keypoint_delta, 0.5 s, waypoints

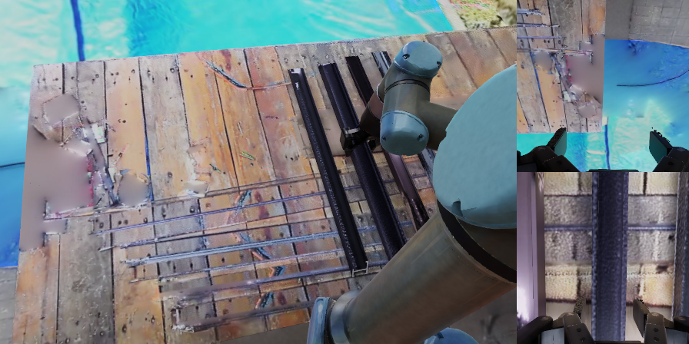R 332 748 458, 0 100 0, -98 0 -21, 54. L -390 358 209, -12 88 45, -98 -2 -21, 87. Camera 766, 10 89 45, 99 -11 0

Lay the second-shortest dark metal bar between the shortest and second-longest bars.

R518407501532500507466500493
